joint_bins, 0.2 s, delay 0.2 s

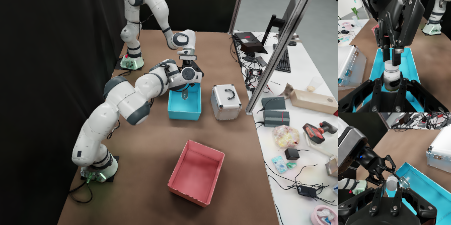R joints 2 33 51 -107 18 160 -17, 475 71 252, 1 70 -72, 67 -53 -51, 38. L joints -14 11 -19 -125 -65 142 111, 474 105 208, -2 -71 -71, -100 2 0, 47. Camera 431 -981 1180, -5 62 -78, 100 8 0

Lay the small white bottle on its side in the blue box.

122 131 134 125 114 131 99 1 129 129 128 127 127 128 131 21
